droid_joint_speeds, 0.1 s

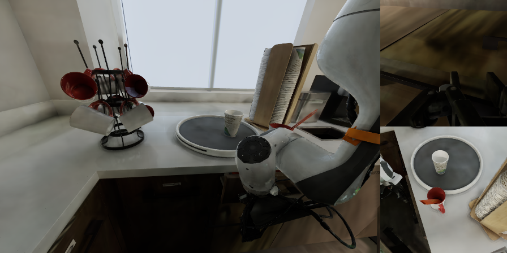R joints 17 27 4 -141 -54 143 102, 371 80 -128, -2 -49 -87, 50 75 -43, 36. Camera 271 494 326, 74 -53 -41, -57 -82 3

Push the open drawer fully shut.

[-0.06, 0.04, -0.05, 0.10, 0.01, 0.03, -0.10, 0.60]
